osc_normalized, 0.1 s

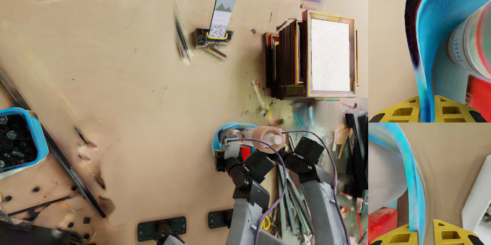R 329 -271 67, 31 19 -93, 5 -98 -19, 8. L 317 -77 91, 33 -2 -94, 6 -100 4, 6. Camera 442 216 723, -1 -23 -97, -2 -97 23

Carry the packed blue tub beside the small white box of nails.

[-0.039, -0.002, -0.020, -0.026, 0.075, -0.008, 1.00, -0.047, -0.002, -0.018, -0.002, 0.069, -0.030, 1.00]
